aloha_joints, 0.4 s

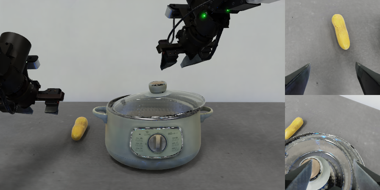R joints 33 83 72 -28 3 0, 372 -87 234, 67 37 -65, 49 -87 1, 58. L joints -10 67 34 -5 0 -3, 341 241 122, 75 -13 -65, -14 -99 4, 66. Camera -334 -15 334, 97 1 -24, 1 -100 0
[-0.168, 1.176, 0.596, -0.090, 0.005, -0.046, 0.76, 0.579, 1.440, 1.256, -0.490, 0.044, 0.004, 0.67]

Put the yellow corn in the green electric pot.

[-0.168, 1.176, 0.596, -0.090, 0.005, -0.047, 0.75, 0.649, 1.376, 1.224, -0.561, 0.072, -0.026, 0.83]
